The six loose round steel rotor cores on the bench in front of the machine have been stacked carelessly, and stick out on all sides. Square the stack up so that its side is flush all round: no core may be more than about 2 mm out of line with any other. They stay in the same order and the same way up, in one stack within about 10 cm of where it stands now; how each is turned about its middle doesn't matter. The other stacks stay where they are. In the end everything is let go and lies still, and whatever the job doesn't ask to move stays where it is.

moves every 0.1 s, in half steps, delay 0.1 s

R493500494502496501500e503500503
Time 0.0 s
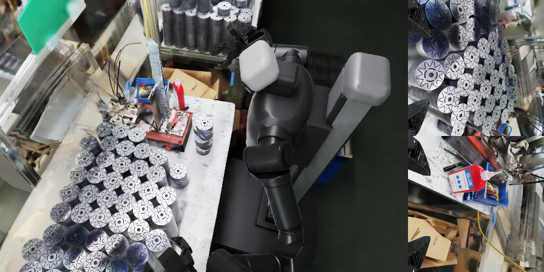C556 R510782551420559490489502599093e597773490 L463748310445558560572497570093e566743305

R478500475504482501500e509496513
R459504447508464502500e518492526
R447510418510452503500e525486536
R447518389510442503500e531482544
R456526363505432505500e535476552
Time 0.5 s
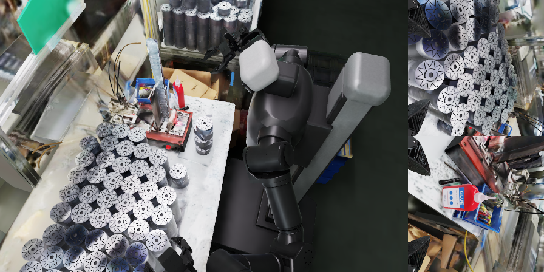C556 R501782538424558471461494592093e600771495 L463748310445558560572497570093e566743305

R474532345498430506500e536472554
R498536339492434506500e536468554
R523532338485438508500e536464554
R545530351478446504500e533462551
R556526370475456501500e528462548
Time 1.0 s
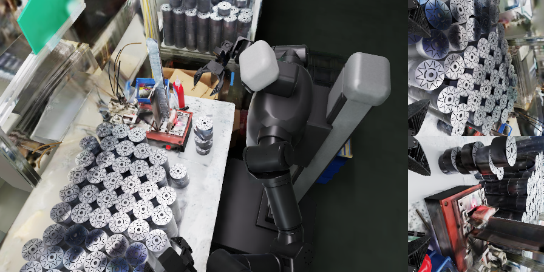C556 R499787494452545425414492551093e610763510 L463748310445558560572497570093e566743305

R559518396473466501500e523464542
R556512422476476497500e518470532
R544510448482484497500e514476525
R527506470488492497500e508486515
R513506489e505494505
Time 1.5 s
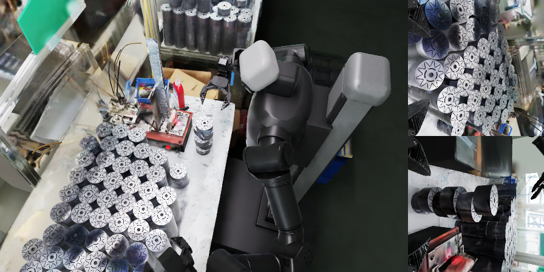C556 R510788476468529410406499534093e614756518 L463748310445558560572497570093e566743305

R505504497
hold
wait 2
R494490486496492501500
R487476473491486502500
R476460462486478504500
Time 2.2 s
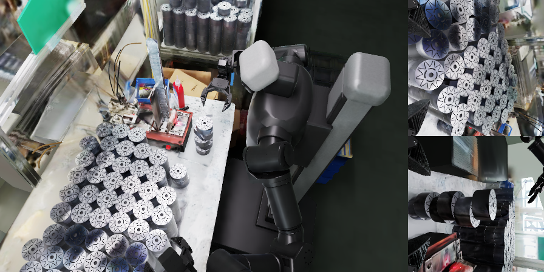C556 R510787474471527408405501530093e611756518 L463748310445558560572497570093e566743305

R472452452484474504500
R469448449484474504500
R469448449482472505500
R472458459484478504500
R476466466489482503500e440496514
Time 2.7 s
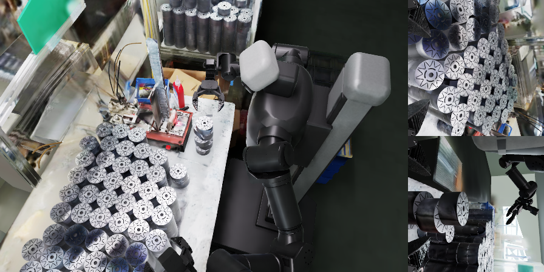C556 R504776462493512401400501507093e595761518 L463748310445558560572497570093e566743305

R488480482495490503500e468488518
R495496496
hold
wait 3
R499502487
R501502475
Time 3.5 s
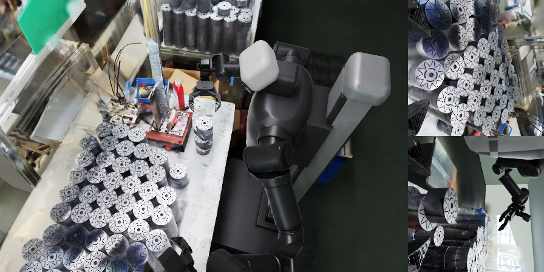C556 R502773459499509400400499501093e588761520 L463748310445558560572497570093e566743305

R503500470
R503502470e500496506
R502504471e500494508
R504502472
R500500471
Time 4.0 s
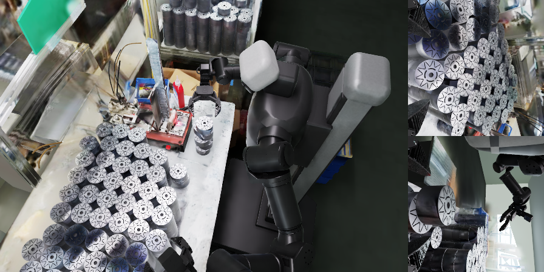C556 R502773452498509400400500502093e588761520 L463748310445558560572497570093e566743305

R501502469
R501502469
R502500471
R502502471
R503502470
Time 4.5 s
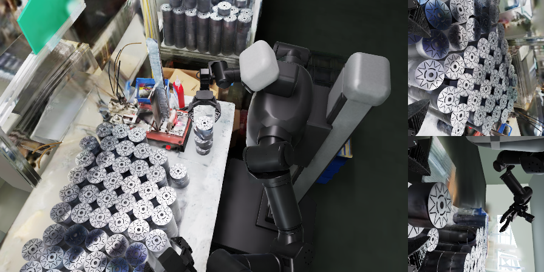C556 R502774445498509400400499501093e588762518 L463748310445558560572497570093e566743305

R503502470
R503502482498500499481
R502500494499500498481
R501500498501500498476
R501500498500500500485
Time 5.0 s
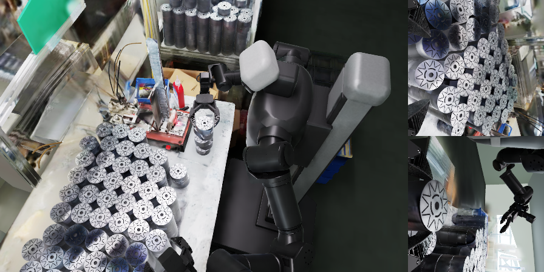C556 R502774440499509400400500501075e587763516 L463748310445558560572497570093e566743305

R493498509499500502487
R485498516500500500487
R479498521500500500487
R480498517
R484498514
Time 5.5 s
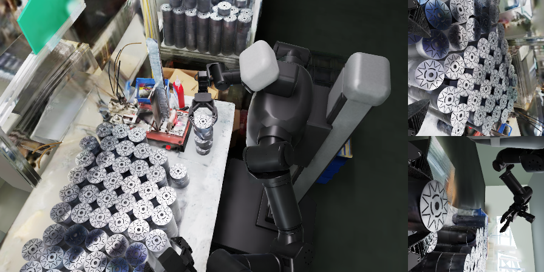C556 R500774443500508400400500500075e586763517 L463748310445558560572497570093e566743305

R489500509500502500518
R495500505502502501518
R498510501500502500515
R500522500501500498507
R501530496
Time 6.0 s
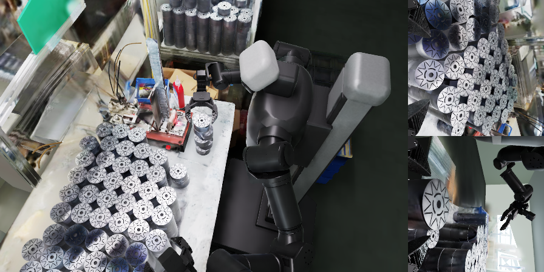C556 R498776444499509400400500501092e584763517 L463748310445558560572497570093e566743305

R502528494
R503524497499500498500
R502514499499500498487e501496504
R502506499501500498487e500494508
R500500500500500500483
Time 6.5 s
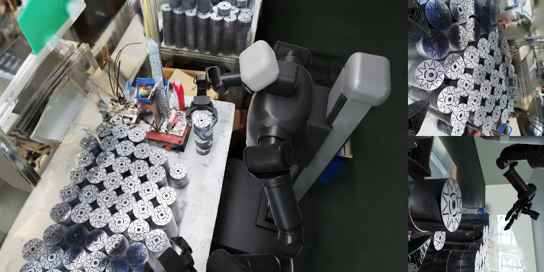C556 R499781444499509400400502501087e584764515 L463748310445558560572497570093e566743305

R500498500500500500489
R500498500500500500487
R500498500500500500490
R512498503500500500487
R523498507500500500487
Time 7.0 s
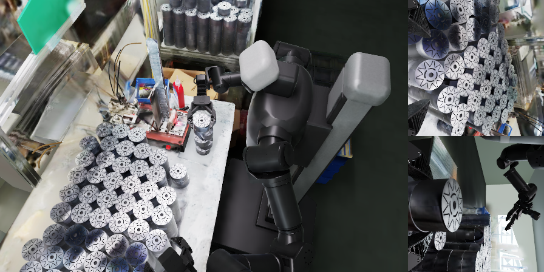C556 R499781444499509400400502501076e584763516 L463748310445558560572497570093e566743305

R521498506498500499487
R518498503
R518498503
R514498502500498500517
R506498500500498500517
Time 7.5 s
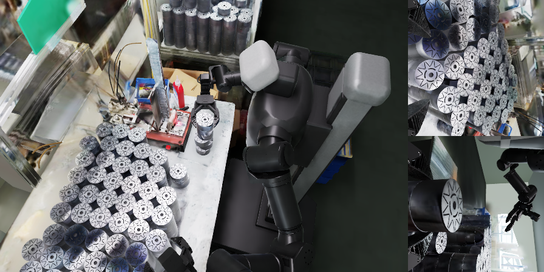C556 R503781445498509400400502502077e588763517 L463748310445558560572497570093e566743305

R502512499499502498514
R500524500499504496506
R501532498499504496500
R499530498499504496500
R499532498499506496500
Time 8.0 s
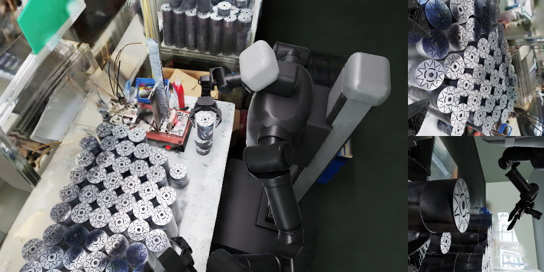C556 R503785445497509400400504504092e589763516 L463748310445558560572497570093e566743305

R499530498499506496500
R501528496
R501514498501502498487
R501504498501500498487
R502502501500500500484
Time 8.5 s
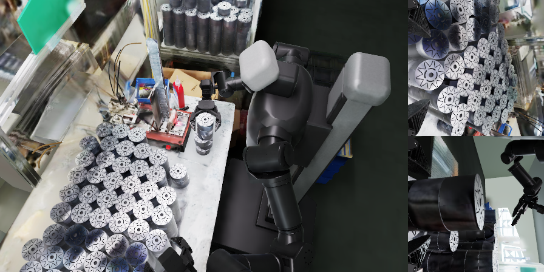C556 R502791445493509401400506507087e589764514 L463748310445558560572497570093e566743305

R502502501500500500490
R502502501500500500491
R500502500500500500494
R499502502500500500487
R499502502500500500487
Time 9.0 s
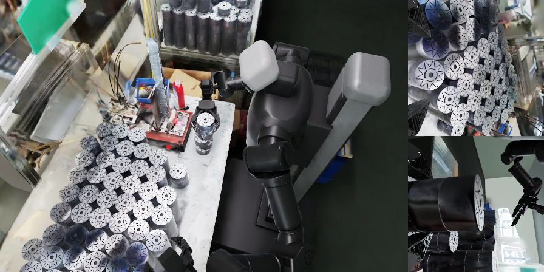C556 R502791445494509401400506507076e589764514 L463748310445558560572497570093e566743305

R495502495501500498487
R489502488
R485502481
R481502478
R485502481
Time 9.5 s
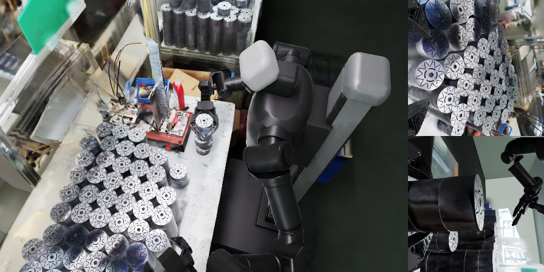C556 R501791443494509401400506506076e588765513 L463748310445558560572497570093e566743305

R486502484
R491502489500502500517
R493502494500502500517
R496514499501506502514
R498524501501512504507
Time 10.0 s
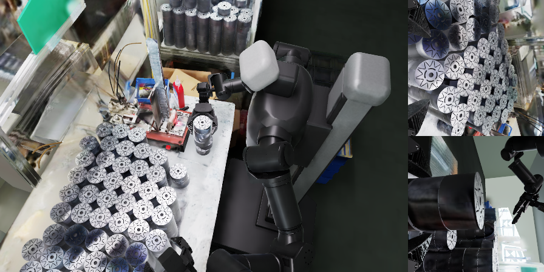C556 R498791440493509401400506508088e586766512 L463748310445558560572497570093e566743305

R501528504501514502500
R501526504501512502500
R499522504501510502500
R499522502501510502500
R499518502501510502500
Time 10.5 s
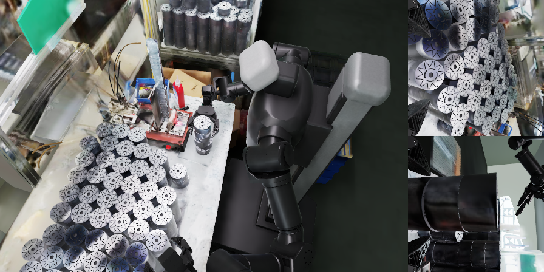C556 R498797441482510402402502518092e591767510 L463748310445558560572497570093e566743305

R501518502502510501500
R501516502501508502500
R501512502501506502500
R499510502
R499504502500502500487
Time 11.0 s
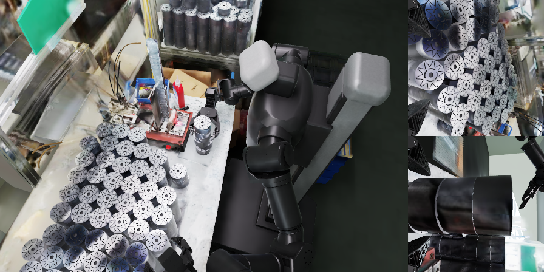C556 R498801441476511404403500524092e594767509 L463748310445558560572497570093e566743305

R499502502500502500487
R499502502500502500483
R499500502500500500489
R500500500500500500490
R502500501498500499492
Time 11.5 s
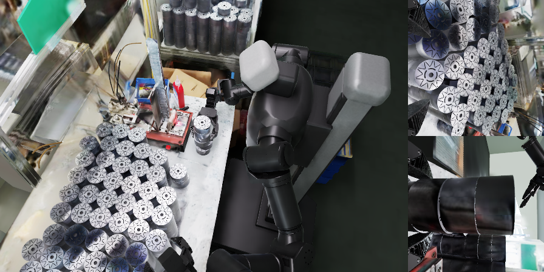C556 R497801442475512404403500526077e595767509 L463748310445558560572497570093e566743305

R502500501498500499486
R502500499500500500487
R506500502500500500487
R510500503500500500487
R513500506
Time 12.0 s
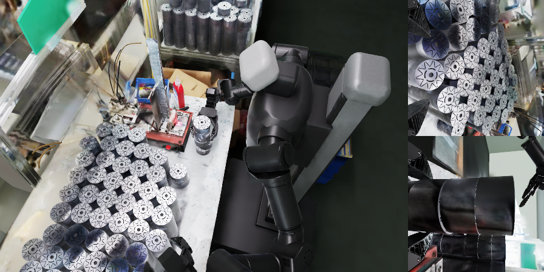C556 R498801442474511404404500526076e595767509 L463748310445558560572497570093e566743305

R513500506
R511500505
R513500506
R513500506
R513500506
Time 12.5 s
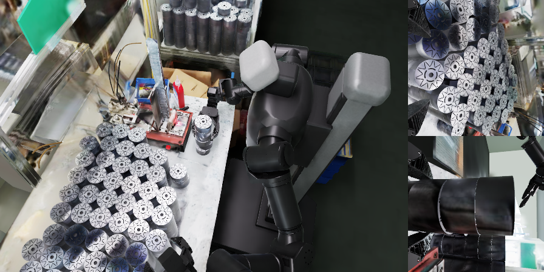C556 R499801443474511404404500526076e596767509 L463748310445558560572497570093e566743305

R513500504
R515500506
R513500504
R512500503
R512500503
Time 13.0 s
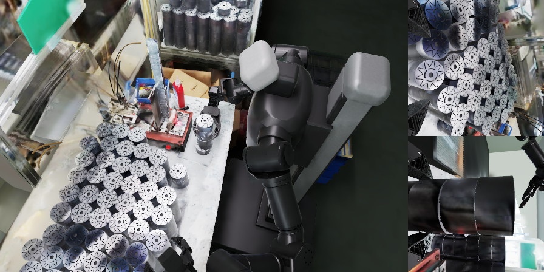C556 R501801444474511404404500527076e598766510 L463748310445558560572497570093e566743305

R512500503
R510500503
R508500502
R508500502
R508500502
R508500502
R506500502
R506500500
R506500500
R502500499500504500517
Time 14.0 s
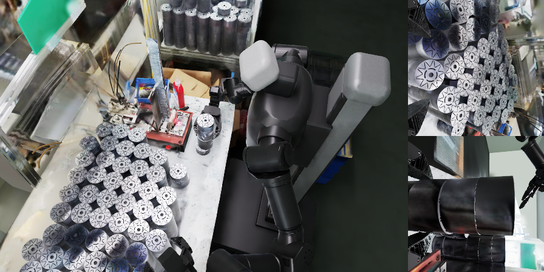C556 R501801444474511404404500527076e599766510 L463748310445558560572497570093e566743305

R499500496500510500517
R499514498500506500515
R502526501501502498507
R500530500
R499528498
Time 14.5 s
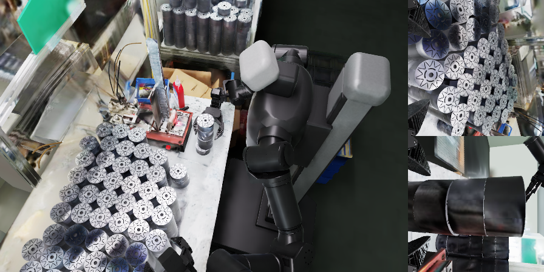C556 R501804444470512405405500531092e600766508 L463748310445558560572497570093e566743305

R498530499502500499500
R498530499
R498526499
R501516498500500500487
R501504498500500500487
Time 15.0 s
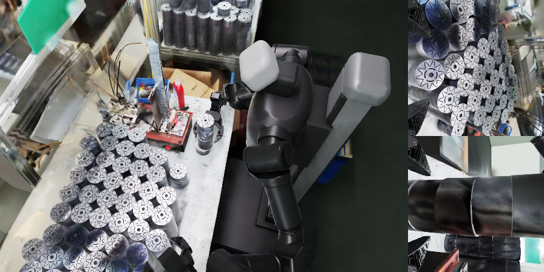C556 R501811444469513406405500531091e597768506 L463748310445558560572497570093e566743305

R500500500500498500482
R500500500500498500488
R498500499500500500489
R498500499500502500491
R500500500500502500485
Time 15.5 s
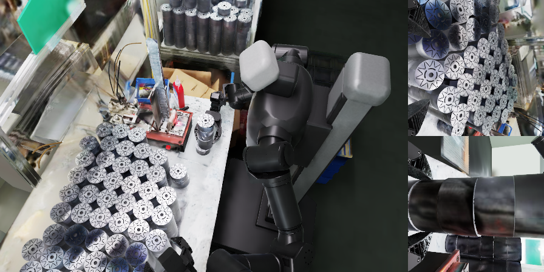C556 R501812444470513405405500530076e597768506 L463748310445558560572497570093e566743305

R500500500500500500485
R493500494500500500487
R487500488
R484500483
R480500482
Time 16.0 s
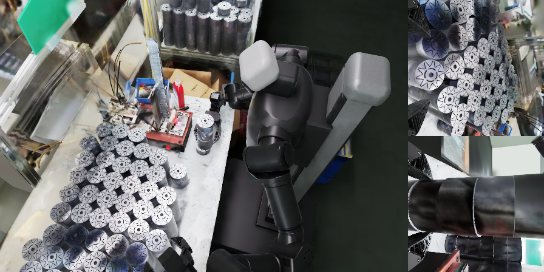C556 R501812443471514405405500530076e596768506 L463748310445558560572497570093e566743305

R484498485
R487498488
R491498493
R491498493
R497498497500502500517
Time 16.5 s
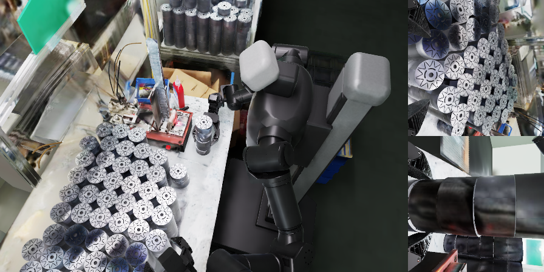C556 R499812442471514405405500530076e595769505 L463748310445558560572497570093e566743305

R500498500500502500517
R501510502500500500514
R501526502500500500506
R498530499
R499530498502500499500
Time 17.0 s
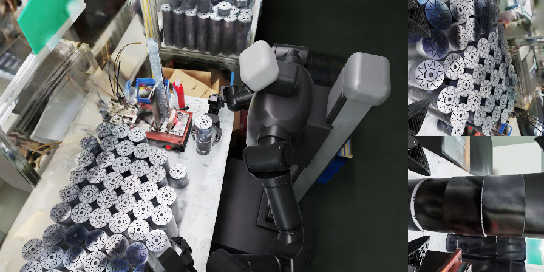C556 R499815442470514406405499530092e593769504 L463748310445558560572497570093e566743305

R498530499
R498528499
R501522498
R499510498501500498487
R499502498501500498487
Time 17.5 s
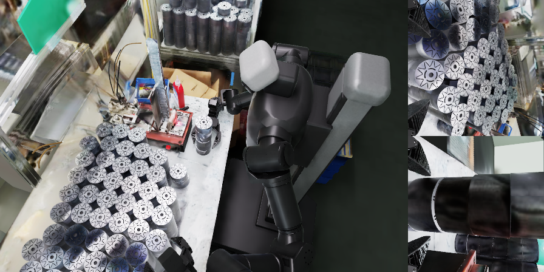C556 R499821442470515406405500531090e590770502 L463748310445558560572497570093e566743305

R500500500500500500481
R502500501500500500488
R500500500500500500488
R500500500500500500490
R500500500500500500484
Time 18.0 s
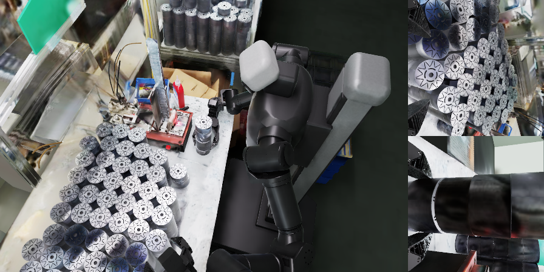C556 R499821442470515406405500530076e590770502 L463748310445558560572497570093e566743305

R500500500500500500484
R500500500500500500482
hold
R500500500500500500517
R499500498500500500517
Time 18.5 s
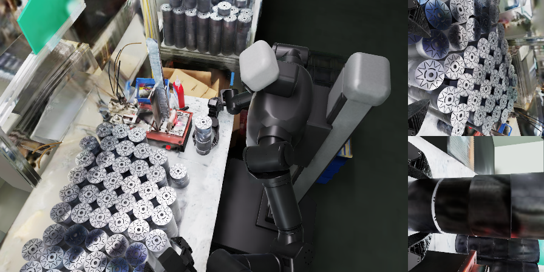C556 R499821442470515406405500530077e593770502 L463748310445558560572497570093e566743305

R502482509500512500515
R503462520498522501507
R515446527498530501500
R517438528496536501500
R523436521496536501500
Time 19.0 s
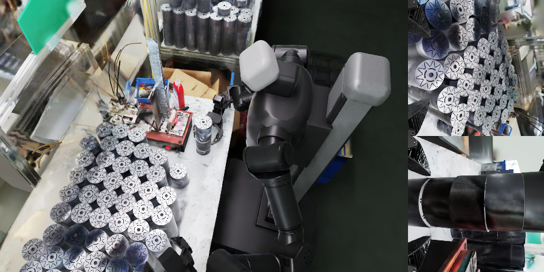C556 R498812446453514413412499547092e604767503 L463748310445558560572497570093e566743305

R521440514496536501500
R517440505497536503500
R515442500498536501500
R512440495496536501500
R509438496495536503500e571468439
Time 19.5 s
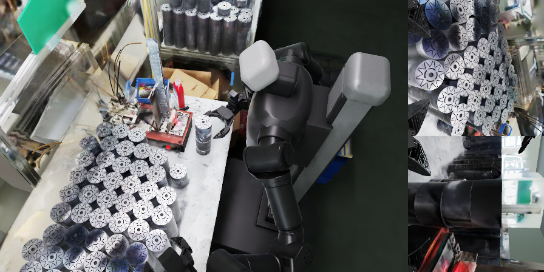C556 R501796449426510434433499574092e627758498 L463748310445558560572497570093e566743305

R509440496494536507500
R507440498493538510500
R505450495494532507500
R507458491496526501500
R504476495498514499500
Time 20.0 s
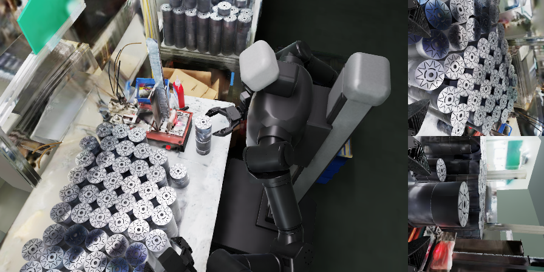C556 R501782449408503460460499592092e641752483 L463748310445558560572497570093e566743305

R504492495e507492504
Re501496513
hold
hold
hold
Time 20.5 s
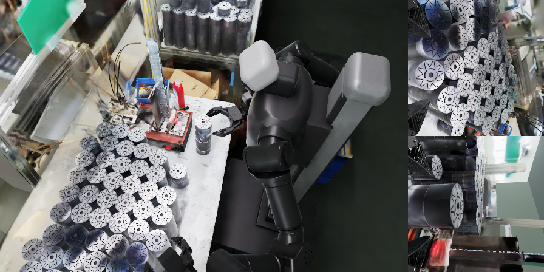C556 R502780448407503464464499593092e643750481 L463748310445558560572497570093e566743305

R488500499500510500500
R476500495501518498500
R477498491498518499500e491510487
R475494493498518501500e486514498
R475502487500518500500
R476500489500516500500
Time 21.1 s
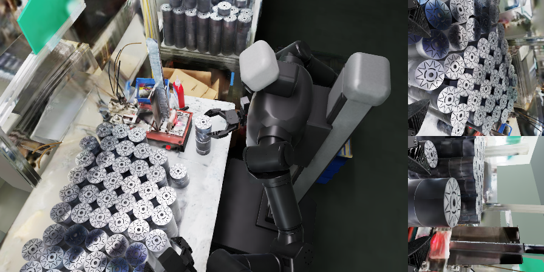C556 R496780448402503479479499598092e641752478 L463748310445558560572497570093e566743305

R490500493498508499487e487512515
R499500498500502500487e490508541
R502500494500498500483
R501498498500500500489
R500500500500500500487e494504521
